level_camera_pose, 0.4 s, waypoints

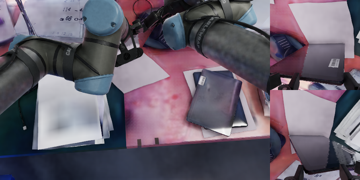R 50 587 545, -54 84 11, -65 -33 -68, 61. L -39 592 492, 7 86 50, -91 26 -31, 74. Camera 826, 0 89 46, 100 0 0
R513647386446584511435467432061 L490648373507586550409526469074

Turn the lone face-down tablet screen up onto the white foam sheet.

R512639387446583511435467431060 L490639374508586551409527469073
